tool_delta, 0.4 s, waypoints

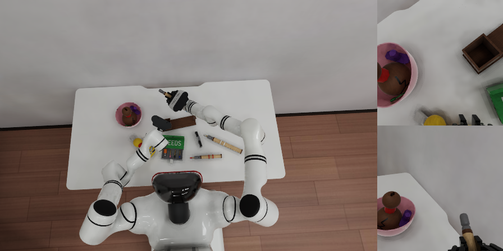R -104 1100 505, -60 56 57, 52 -26 81, 16. L -197 1209 302, -24 93 26, 86 33 -39, 14. Camera 1300, 0 95 30, 100 0 0

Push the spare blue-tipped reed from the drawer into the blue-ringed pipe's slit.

R500500500500500500484 L485640474470485466499
